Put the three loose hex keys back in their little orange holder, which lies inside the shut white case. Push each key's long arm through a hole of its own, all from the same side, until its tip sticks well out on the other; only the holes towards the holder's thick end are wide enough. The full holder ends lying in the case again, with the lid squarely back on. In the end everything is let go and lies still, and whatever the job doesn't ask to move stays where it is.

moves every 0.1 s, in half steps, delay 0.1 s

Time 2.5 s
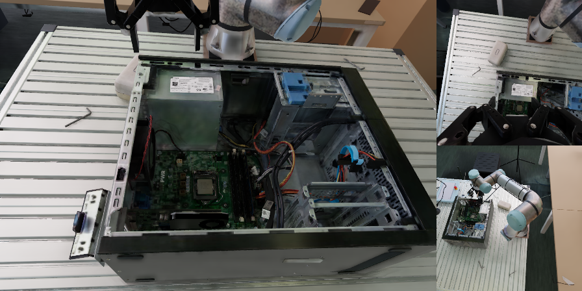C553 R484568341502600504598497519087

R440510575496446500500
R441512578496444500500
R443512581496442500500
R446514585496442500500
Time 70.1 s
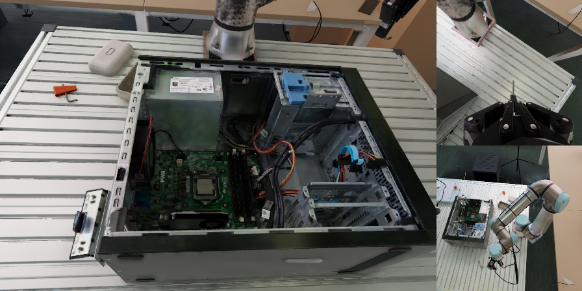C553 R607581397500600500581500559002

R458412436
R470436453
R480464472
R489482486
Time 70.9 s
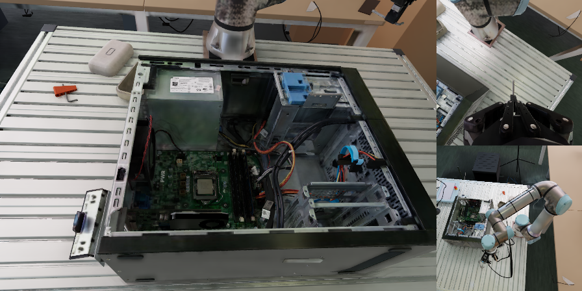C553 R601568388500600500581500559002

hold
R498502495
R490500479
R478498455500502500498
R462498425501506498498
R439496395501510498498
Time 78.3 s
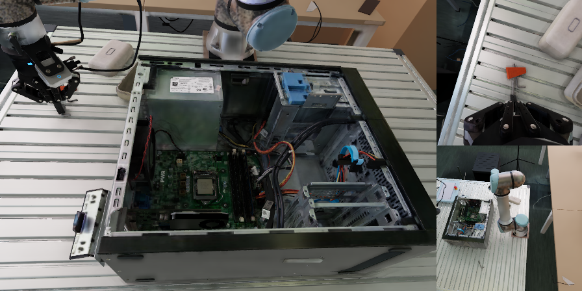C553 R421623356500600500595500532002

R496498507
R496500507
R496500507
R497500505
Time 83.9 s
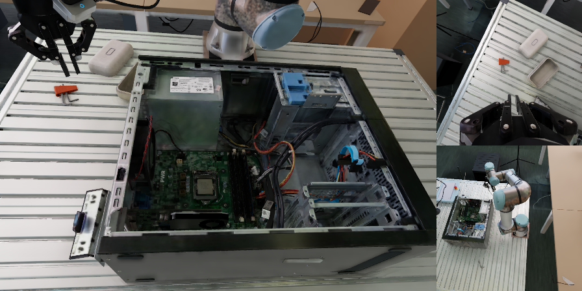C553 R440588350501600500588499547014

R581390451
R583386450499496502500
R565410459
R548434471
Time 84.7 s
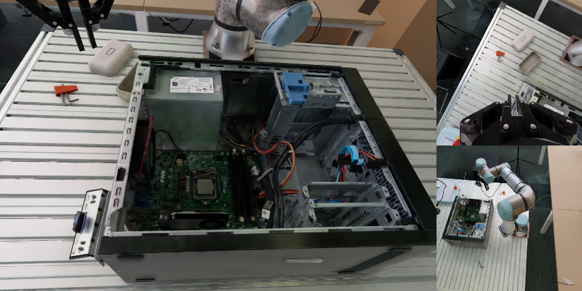C553 R454568341500600500587500549014

hold
hold
hold
R497504501
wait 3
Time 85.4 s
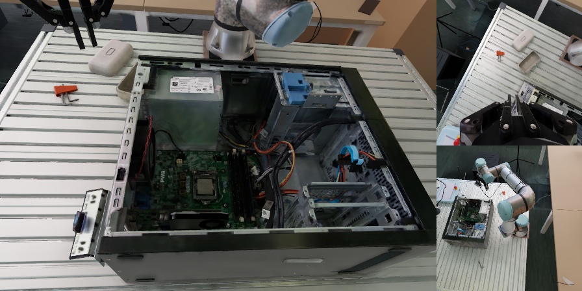C553 R455567341500600499587501549014

R506502496501498498500
R526502484501492498500
R558502464501482498500
R599502442500470500500
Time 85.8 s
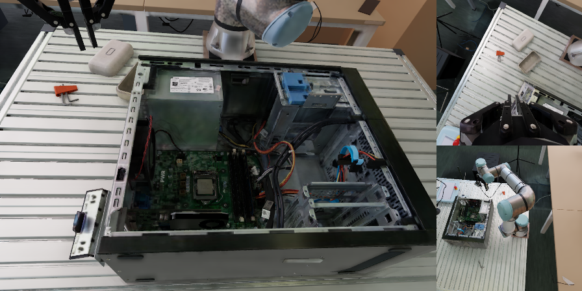C553 R455568341500600500587500550014

R642504423500458500500
R685506412500446500500
R725506409500436500500
R762506415500428500500
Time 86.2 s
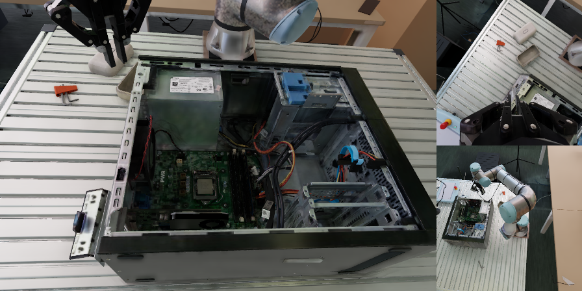C553 R470569332500600500578500563014

R710504438500442500500
R733506451500438500500
R755506469500432500500
R707504481500446500500
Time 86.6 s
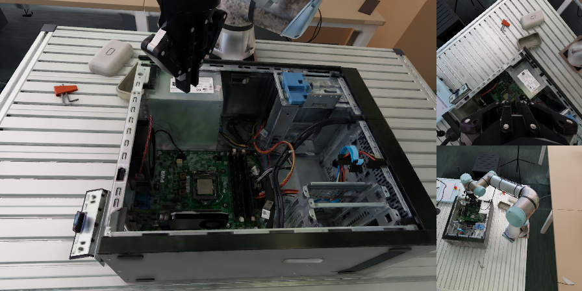C553 R498570323501600500558499581014

R738504499499438502500
R758506520499432502500
R708504522499444502500
R730506542500438500500
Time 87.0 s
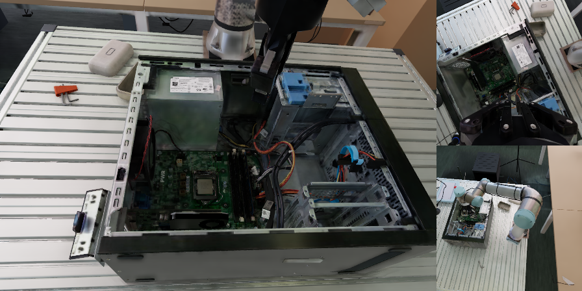C553 R527571322500600500535500593014

R739506564500434500500
R756506587500426500500
R704504576498442499500
R698504591498442499500
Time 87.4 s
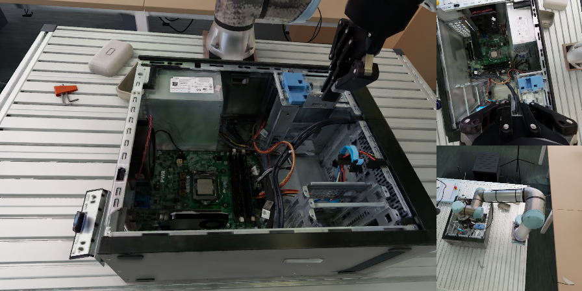C553 R559572330500600501505499600014

R684504602498444499500
R677504611500444500500
R661504612500448500500
R633502601500454500500
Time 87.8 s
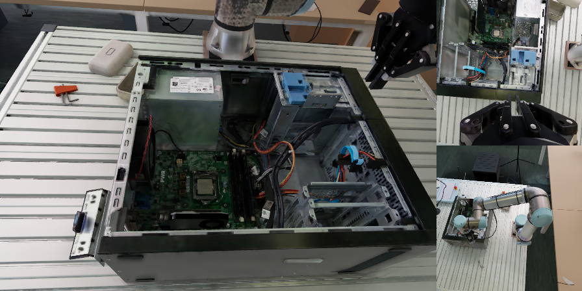C553 R580573341500600500483500598014

R597502578500466500500
R562500554500478500500
R536498531500488500500
R520498519498494499500
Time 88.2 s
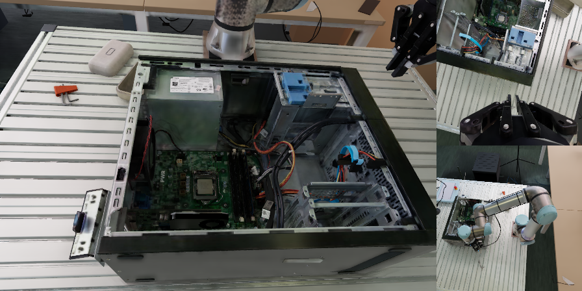C553 R590573349500600500470499595014

R511496510
R506496505
R503496504
R504498502
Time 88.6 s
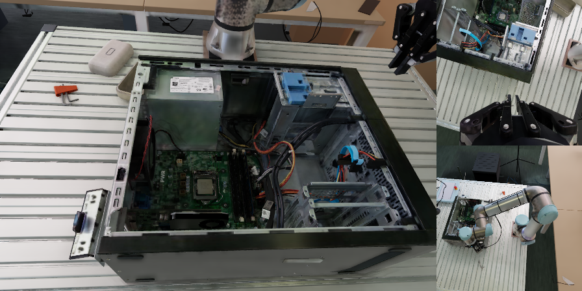C553 R592573351500600500469500595014

R502498501
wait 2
R514516498502496501500
R554558496502488501500
R606616502502478501500
R655676517500468500500
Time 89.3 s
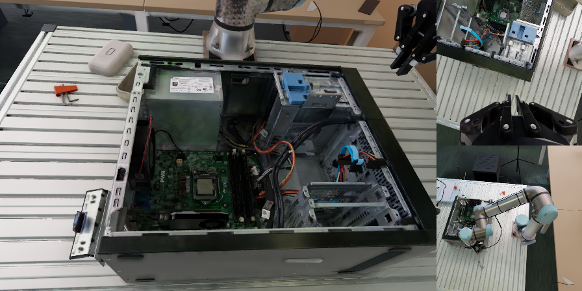C553 R595575351500600500467500594014

R633654520500472500500
R648680543500468500500
R639680561500468500500
R619660562502472501500
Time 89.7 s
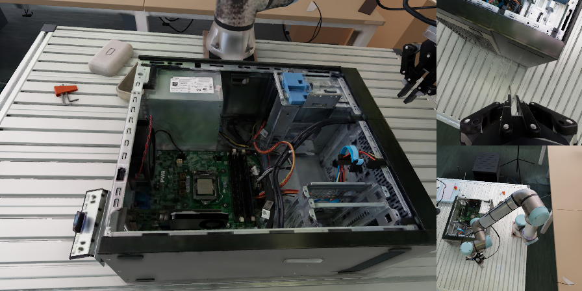C553 R612594353500600500455500589014

R585620549502480501500
R552576535502488501500
R526542520502494501500
R512522511
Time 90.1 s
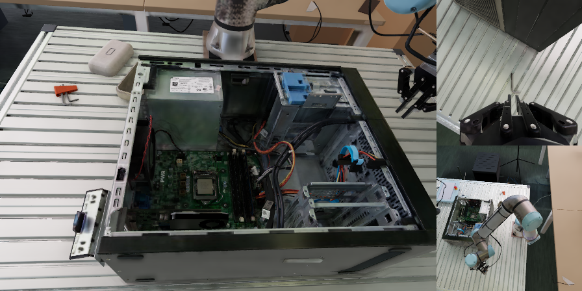C553 R624610360500600500447500585014

R504512504
R501508503
R500504500
hold
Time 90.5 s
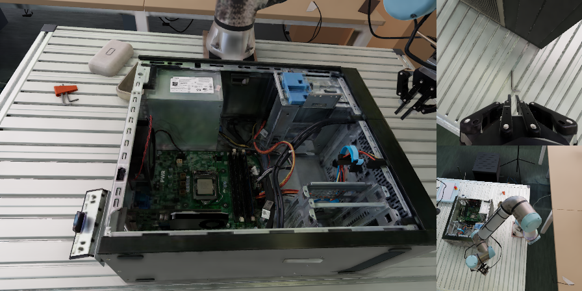C553 R624611360500600500446500584014

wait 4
R489524490
R470570476
R459594470
R463584475
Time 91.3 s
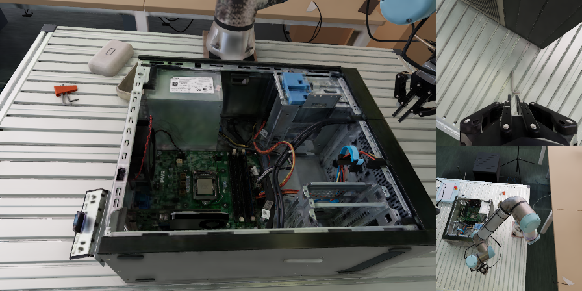C553 R623616359500600500446499584014

R472560484
R482534491
R491518496
R495508497
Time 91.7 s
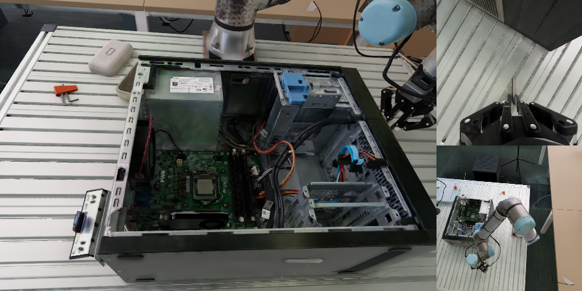C553 R620623357500600500446499584014

R498504499
hold
hold
hold
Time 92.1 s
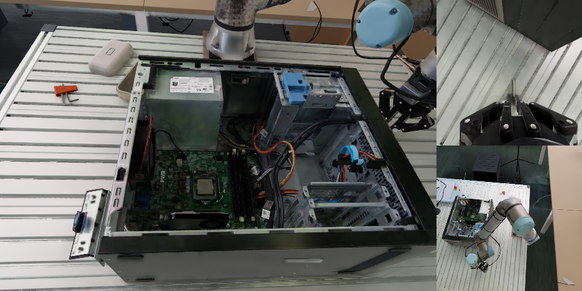C553 R619623356500600500446499584014

hold
R500502500
R500504500
R500504500
hold
hold
hold
hold
hold
hold
R500502500
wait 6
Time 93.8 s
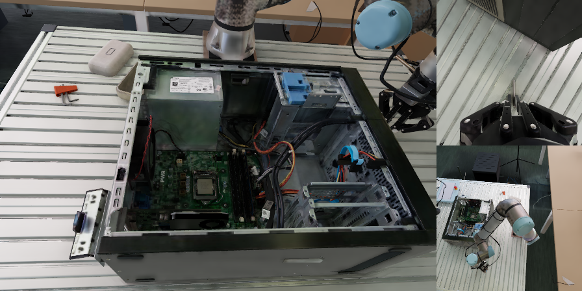C553 R619624356500600500446499584014

hold
hold
hold
hold
hold
R499500502
R499498502
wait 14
R499496502
R499496502
R499496502
hold
hold
hold
hold
hold
hold
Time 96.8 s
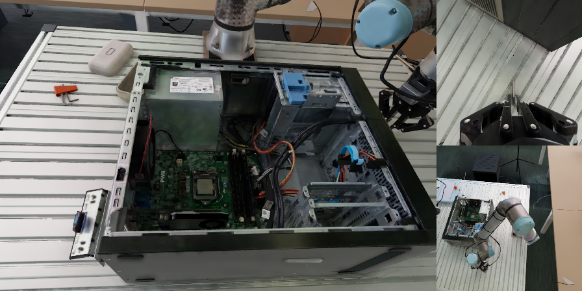C553 R619623356500600500446499584014

hold
R500502500
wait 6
R500502500500500500486
R500502500500500500486
R500500500500500500486
hold
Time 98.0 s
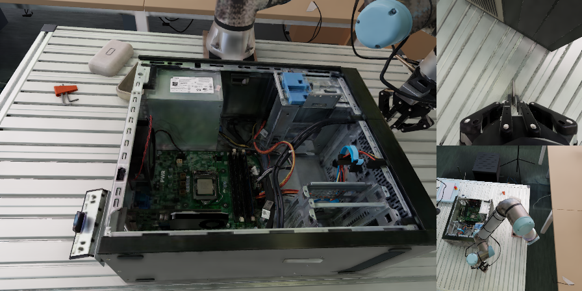C553 R619624356500600500446500584010

R500500500500500500495
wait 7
R500488500
R500476500
R484434492500504500498
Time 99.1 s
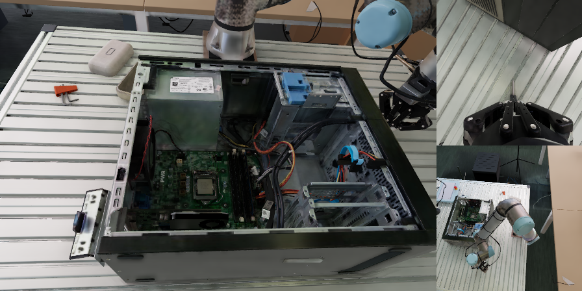C553 R619624357499600501446499584003

R468394479498508499498
R453360469498512499498
R442340464498514499498
R436330463498516499498
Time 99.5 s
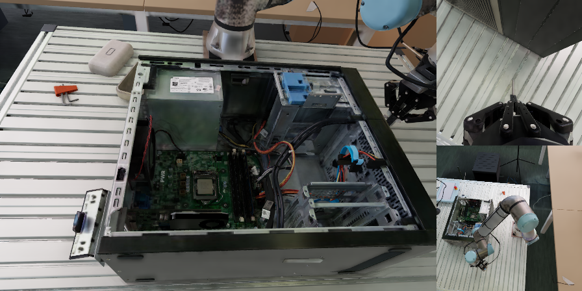C553 R616613355500600501449499586003

R450368470500512500498
R447366471500512500498
R446362470500512500498
R441348466500514500498
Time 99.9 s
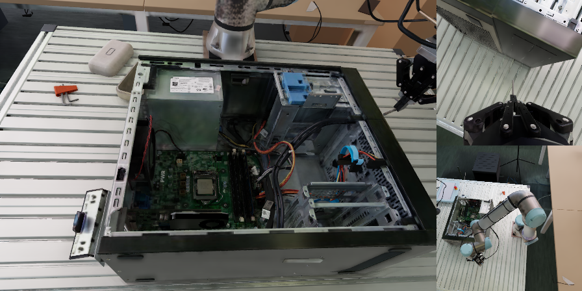C553 R609596351500600501454499589003

R436336463498516499498
R449370472498512499498
R447366471498512499498
R462404481498508499498
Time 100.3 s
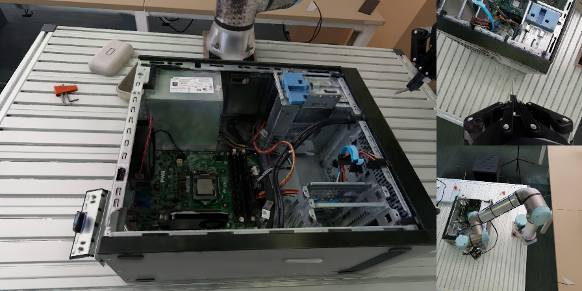C553 R602578347500600500459499591003

R473432487500506500498
R484458492
R491478496
R497486496
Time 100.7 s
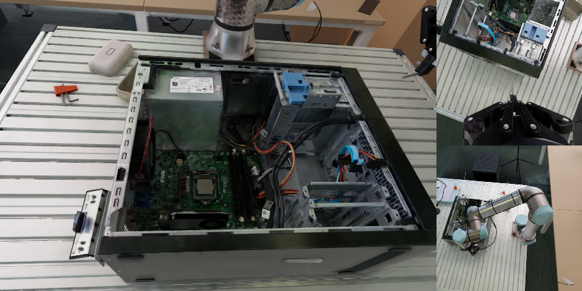C553 R599569345500600500462499592003

R499492497
R499494497
hold
hold
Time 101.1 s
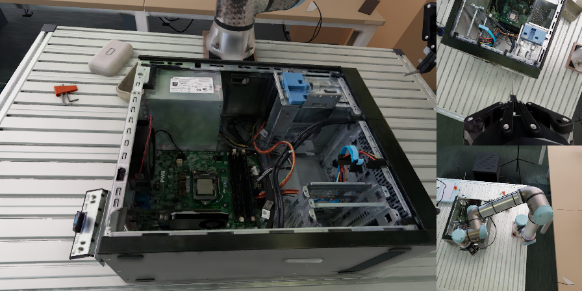C553 R599568345500600500462499592003

hold
R494502495500502500498
R476504481500508500498
R446504460500516500498
R409506436500528500498
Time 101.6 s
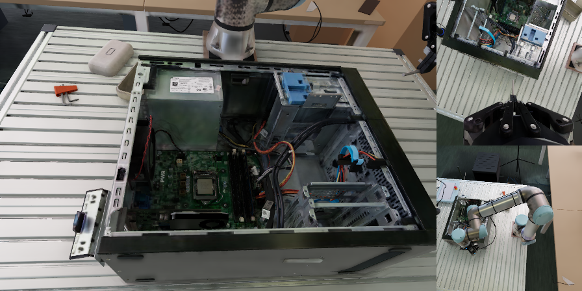C553 R597568344500600500463500593003

R366508415500538500498
R325508398500550500498
R284510391500560500498
R245510392500568500498
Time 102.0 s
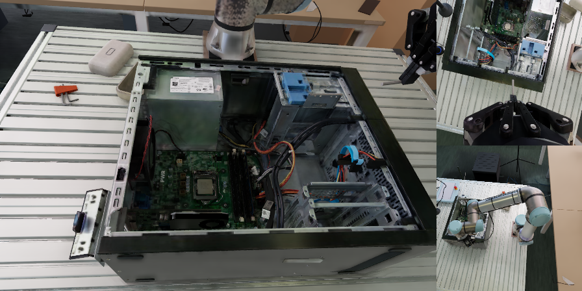C553 R583568334500600500477500597003

R294510421500554500498
R269510431500560500498
R243510447500564500498
R291508462500552500498
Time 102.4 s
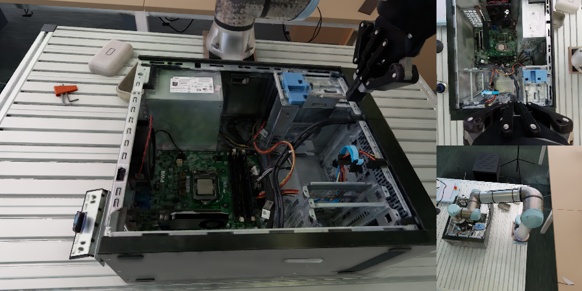C553 R552569322500600500506500600003

R259510477500560500498
R233510497500566500498
R284510506500554500498
R257510525500562500498
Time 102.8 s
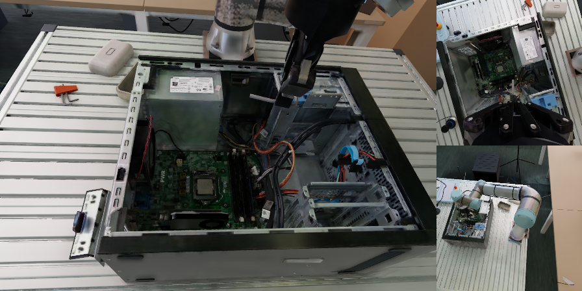C553 R526570319500600500527500596003

R243510548500566500498
R294510544500552500498
R279510566500558500498
R276510584500560500498
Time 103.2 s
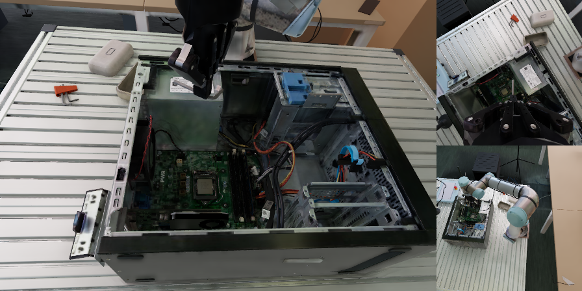C553 R497571322500600500551500586003

R268510605500564500498
R321508589500552500498
R332508599501550498498
R349508601501546498498
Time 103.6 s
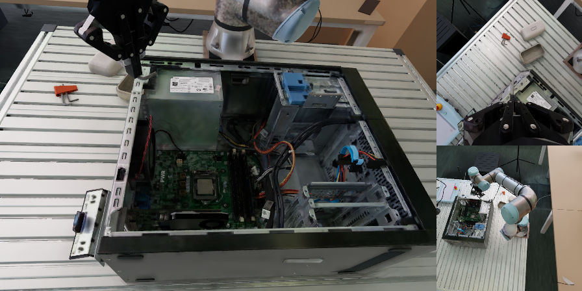C553 R472572333500600500570500571003

R361508602501544498498
R381508594500538500498
R413508575500530500498
R445506551500520500498
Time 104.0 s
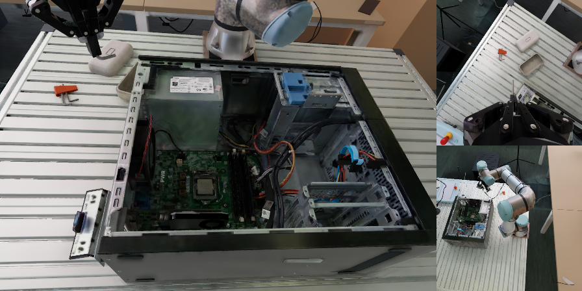C553 R454572344500600500582500558003

R470504529500512500498
R486504515500506500498
R494504508
R498504504
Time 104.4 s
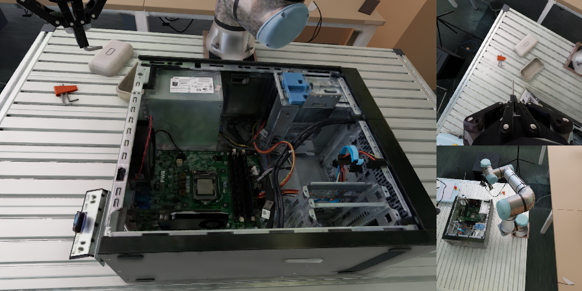C553 R449572349500600500585500552003

hold
hold
hold
R483516498500502500498
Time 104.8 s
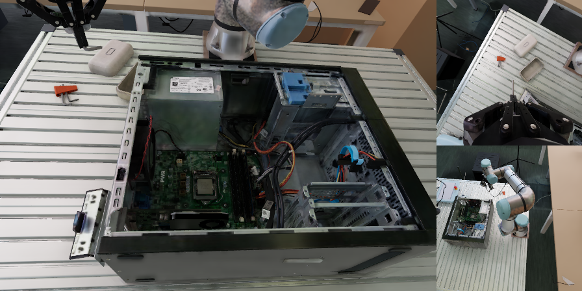C553 R449573349500600500586500552003

R438562503500510500498
R381624514500522500498
R334688533501534498498
R357664531501530498498
R350692550501532498498
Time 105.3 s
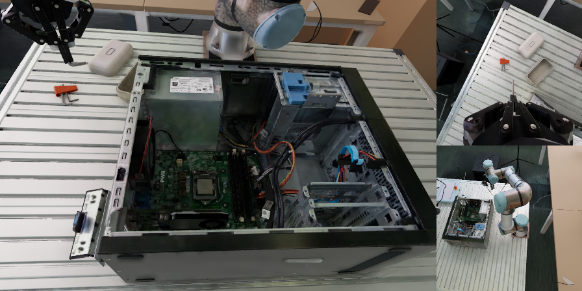C553 R437585350500600500589500545003

R365692560500532500498
R387670560500528500498
R421626545500520500498
R453580530500512500498
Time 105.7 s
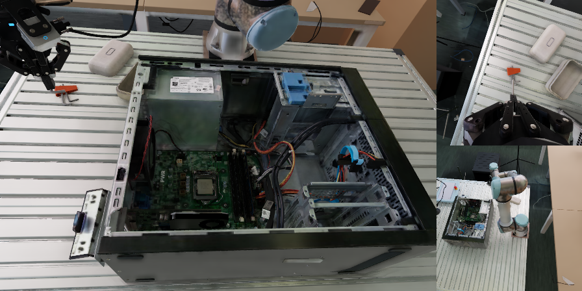C553 R420607357500600500594500533003

R476544517500506500498
R489522508
R496510504
R499506502
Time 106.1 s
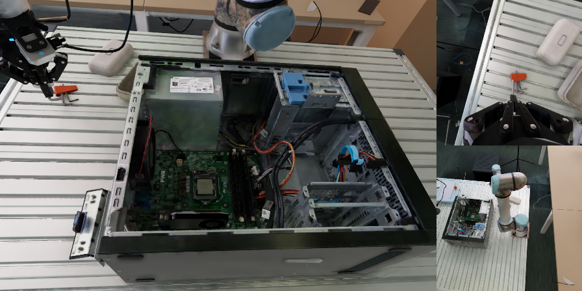C553 R416614359500600500596500529003

hold
hold
hold
hold
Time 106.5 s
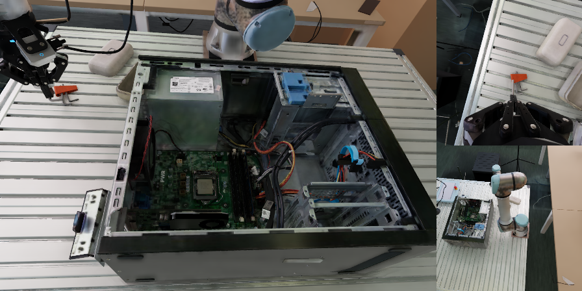C553 R416615360500600500596500529003

hold
R505516489
R517546471
R524564461
R521556463
R515540474
R510524485
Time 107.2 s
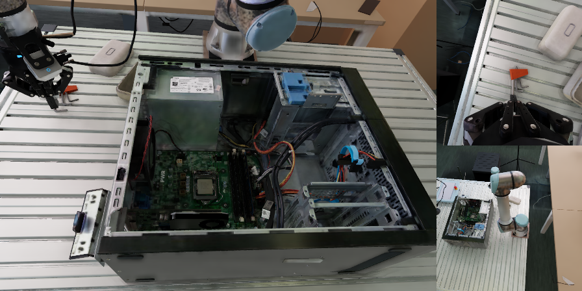C553 R418620356500600500596500529003

R506512492
R503506495
hold
hold
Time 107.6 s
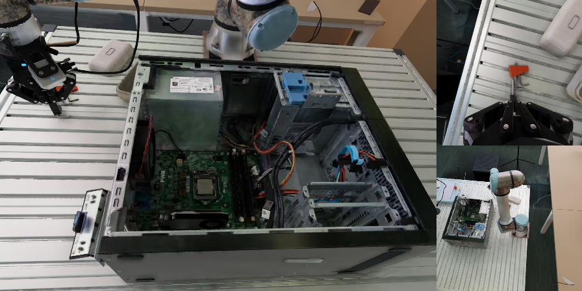C553 R419623355500600500596500529003

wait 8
R498498504
R497498505
R497500505
R496500507
R499502506
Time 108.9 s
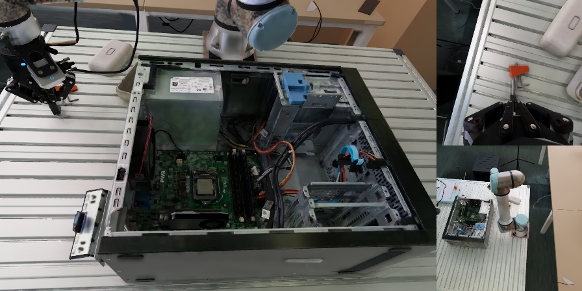C553 R419622355500600500596500529003

R499502506
R499502506
R499502506
R499502506
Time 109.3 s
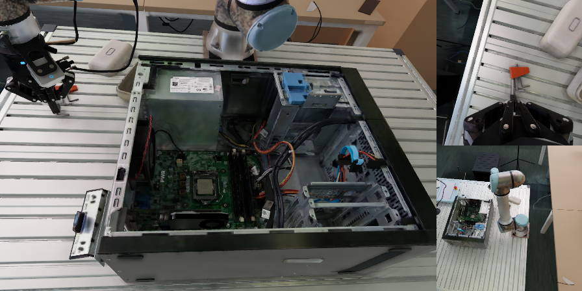C553 R418622356500600500596500529003

R499502506
R499502506
R499502506
R499502506
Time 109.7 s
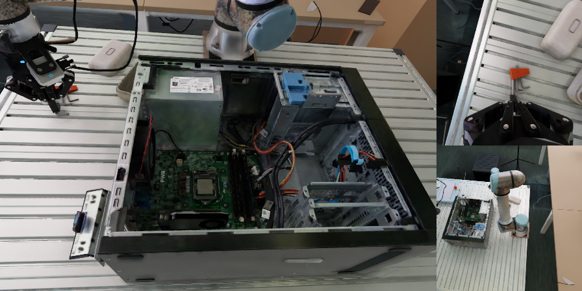C553 R418622356500600500596500529003

R500502504
R501502503
hold
hold
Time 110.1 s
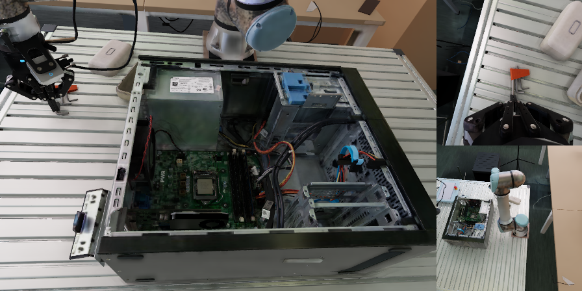C553 R418622357500600500596500529003

hold
R500502500500504500498
R498502499500508500498
R496502498500512500498
R496502498500510500498
R496502498500508500498
R496502500
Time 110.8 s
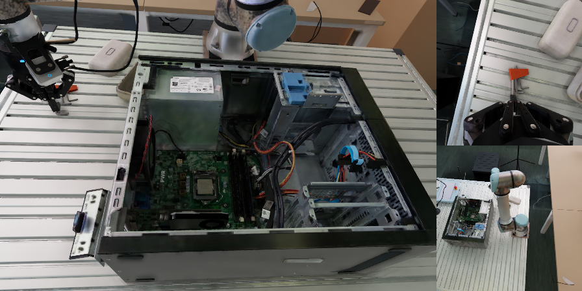C553 R418623357500600500597500526003

R495500502
R496500504
R496500504
R496500503
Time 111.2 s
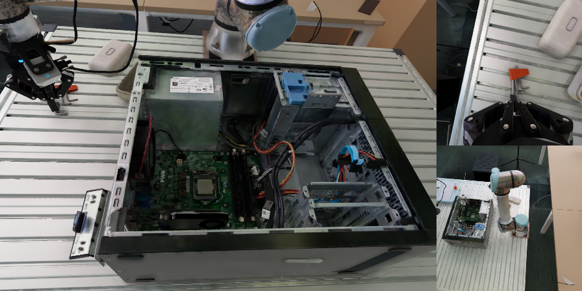C553 R417623357500600500597500524003

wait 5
R500502500501502498498
R498502499501506498498
R496502498500510500498
R496500496500510500498
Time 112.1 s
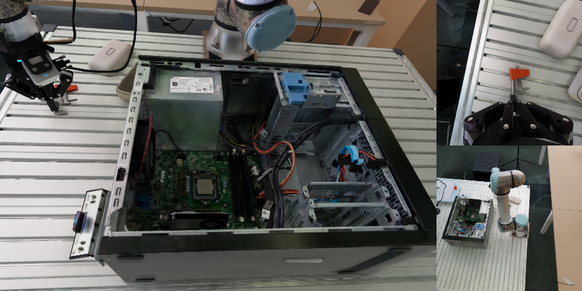C553 R417623358500600500597500523003

R496500498500508500498
R497500501
R498500504
R497500505
